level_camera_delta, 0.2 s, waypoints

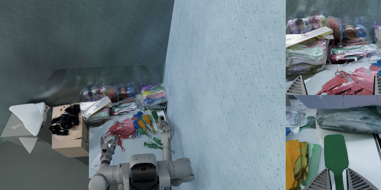R 136 1430 681, -19 72 66, 96 1 27, 29. L -293 1238 432, -7 40 91, 100 0 7, 119. Camera 1455, -1 82 57, 100 1 0

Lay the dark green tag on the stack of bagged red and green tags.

R502504499500500500501 L500500500500500500499
